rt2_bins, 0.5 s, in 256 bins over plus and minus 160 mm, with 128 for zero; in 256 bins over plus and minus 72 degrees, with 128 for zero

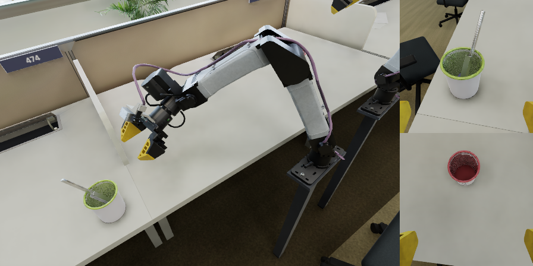R 282 -271 315, 47 1 -88, 2 -100 0, 94. L 323 681 174, -3 92 -39, 100 4 0, 94. Camera -149 774 612, 60 -41 -69, -63 -77 -9

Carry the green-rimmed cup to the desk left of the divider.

1 128 128 128 128 128 128 0 128 128 128 128 128 128 0
